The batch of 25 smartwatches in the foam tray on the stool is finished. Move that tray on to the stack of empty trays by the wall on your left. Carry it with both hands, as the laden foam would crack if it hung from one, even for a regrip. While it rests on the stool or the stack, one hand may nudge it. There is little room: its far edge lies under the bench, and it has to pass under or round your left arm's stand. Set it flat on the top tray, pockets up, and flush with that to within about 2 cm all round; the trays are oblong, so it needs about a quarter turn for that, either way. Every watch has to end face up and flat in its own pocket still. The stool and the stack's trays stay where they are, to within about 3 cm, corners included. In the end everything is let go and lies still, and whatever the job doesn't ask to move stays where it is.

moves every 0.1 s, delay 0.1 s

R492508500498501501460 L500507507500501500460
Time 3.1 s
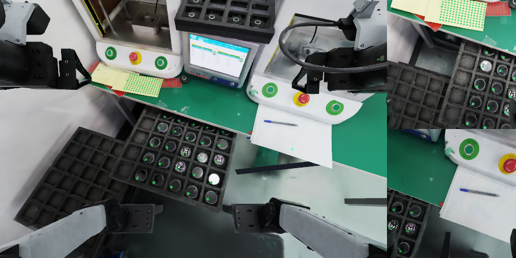C566 R569568308501588548600501498098 L430567311501586552600498500098

R485515501497502502460 L499513513499502500460
R472530499494504504460 L499526524499503500460
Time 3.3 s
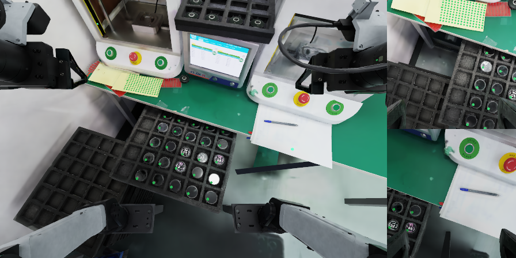C566 R567571308500589545600501498059 L430568312501586552600498500059

R463536498494507504468 L499535533498505500472
R456544492495510504477 L501546540499507500482
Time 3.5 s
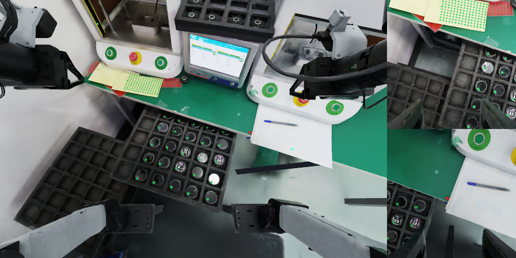C566 R561578307497592539600504498034 L429574316502587549600498500035

R454547489496513503493 L502550544500508500500
R457550484497515502500 L505553542501509499500
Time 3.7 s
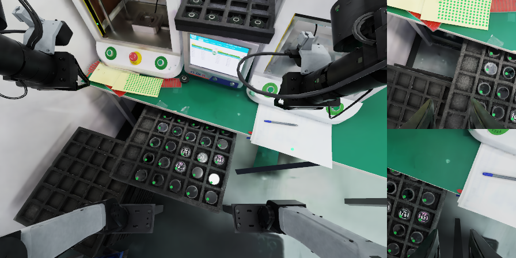C566 R552587304497594533600504497027 L429583321503589546600498497031

R460550483499517501500 L506553541502509499500
R466552479501518500500 L508555536503510499500
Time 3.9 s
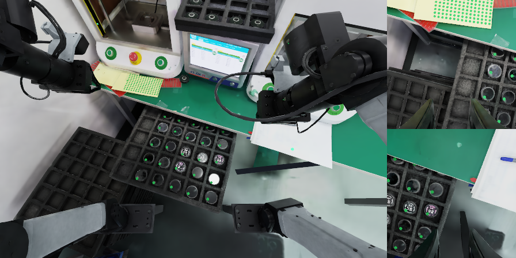C566 R544597299499596528600503494027 L429593327505590544600498493031

R469553475502518499500 L509557533503510499500
R476554472505518498500 L511560528503510499500
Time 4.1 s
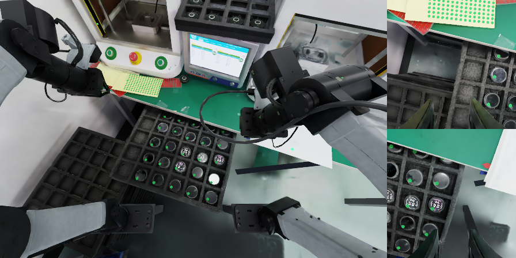C566 R538607293502597525599501489027 L430603330507590543599497489031

R480554471507518498500 L511562525504510498500
R488556470509518499500 L513565519504510498500
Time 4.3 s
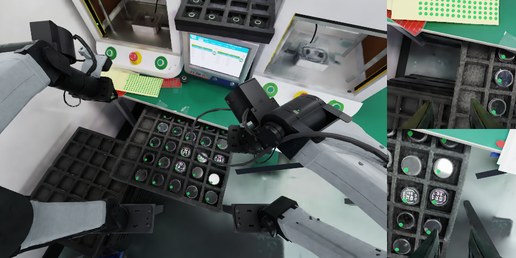C566 R534618286506597524599497486027 L431614333509591541599497486031

R493557471511517499500 L513567516504509498500
R498555476512516501500 L513563513504509499500
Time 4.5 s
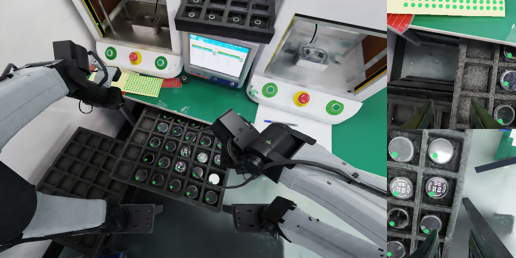C566 R533629279510596525598495481027 L433626333511591540598496482031

R501551481513515502500 L513559511505508499500
R502543490514513503500 L511550509505507499500
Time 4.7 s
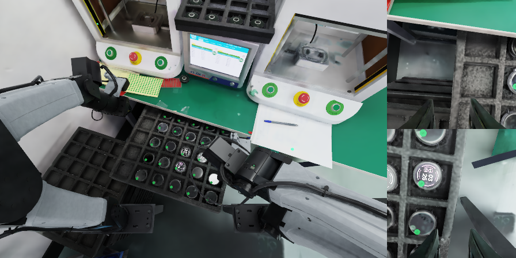C566 R534639273513595527597493477027 L435637333513591538598495479031

R501538495513511504500 L510544508505506498500
R500529500511510504500 L508534508505506498500
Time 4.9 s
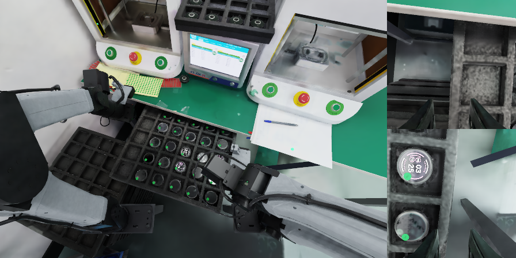C566 R535646269514594530596494474027 L436645333514591538597495477031

R498523503510508504500 L507528507505505498500
R497515506508506503500 L507519505504504498500
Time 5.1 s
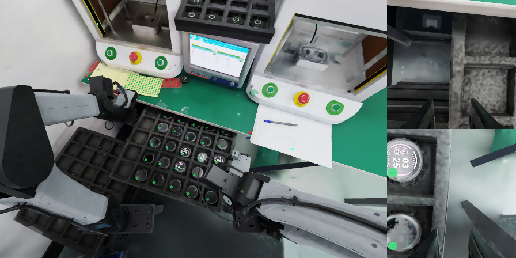C566 R536651268515593532595495470027 L436650334514591540597495475031

R497510506507504502500 L506514504503503499500
R498504506506503502500 L506508503502503498500
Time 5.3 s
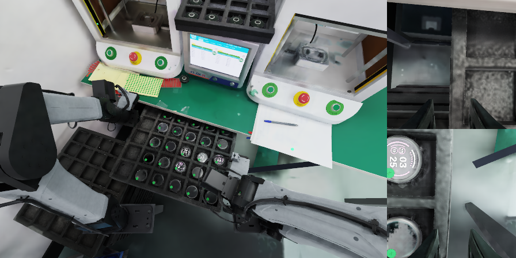C566 R535653269513593534595498469027 L436652335514590541597496475031

R500501505505502501500 L506506501500503498500
R503500504504502499500 L506505498499502498500
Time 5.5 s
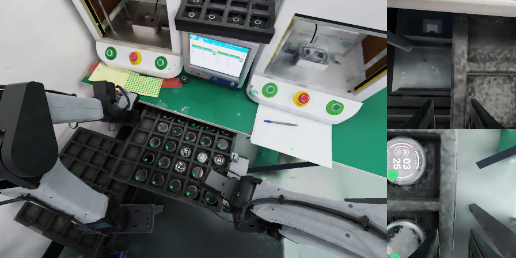C566 R534654269512593535595500468027 L436652336514589543597497474031

R504499503503501498500 L506505497498502498500
R505499502503501497500 L505505497498502498500
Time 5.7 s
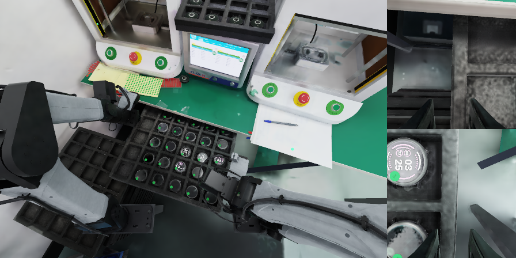C566 R534654270511593536595501468027 L436652336514589543597497474031

R506499502502501497500 L505505497498502498500
R506500501502501497500 L505505497
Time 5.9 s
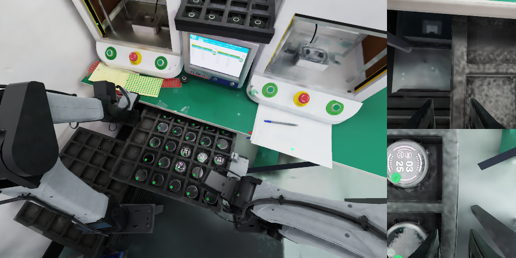C566 R534653270512592537595501467027 L437653336515589542596496474031

R505500501 L504503498
R503500500 L502501498
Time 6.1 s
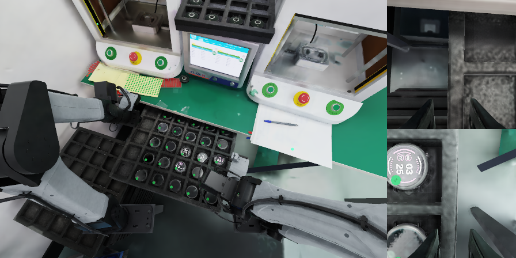C566 R535653270513592538594500467027 L437654335516589542596495473031

hold
hold
